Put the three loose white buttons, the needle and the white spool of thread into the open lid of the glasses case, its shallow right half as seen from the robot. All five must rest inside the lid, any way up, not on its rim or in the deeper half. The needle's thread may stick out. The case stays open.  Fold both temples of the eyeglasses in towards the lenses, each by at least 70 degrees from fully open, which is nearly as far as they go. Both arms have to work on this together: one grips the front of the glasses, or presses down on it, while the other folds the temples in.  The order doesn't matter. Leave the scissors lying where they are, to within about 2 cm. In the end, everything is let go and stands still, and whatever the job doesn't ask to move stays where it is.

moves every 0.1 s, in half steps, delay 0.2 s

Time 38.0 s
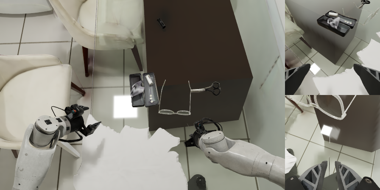C566 R550797329484589543593499536017e617701264 L441770344553570547566500425082e394734237

R502502498500500500494
hold
R502502498
hold
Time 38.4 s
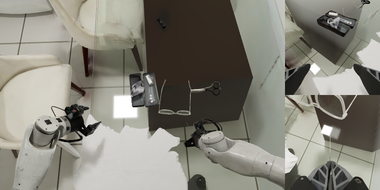C566 R550797329483589543593500537001e617701263 L441770344553570547566500425082e394734237

R502494498
R502486498
R494472499
R484460502
R480462503
R480472503
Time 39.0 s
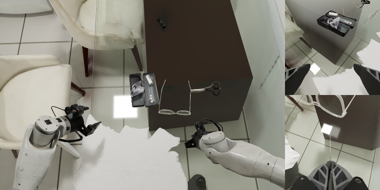C566 R550793327484590541593500536001e618700263 L441770344553570547566500425082e394734237

R488482504
R493488505
R495492505
R497494505
